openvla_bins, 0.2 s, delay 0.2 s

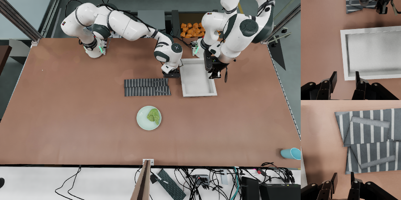R 162 -203 1104, 1 32 95, -100 -3 2, 30. L 384 -162 820, 2 33 94, 4 -94 33, 40. Camera 1055, -1 -33 -95

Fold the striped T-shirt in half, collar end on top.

128 128 128 128 128 128 85 128 128 128 128 128 128 113
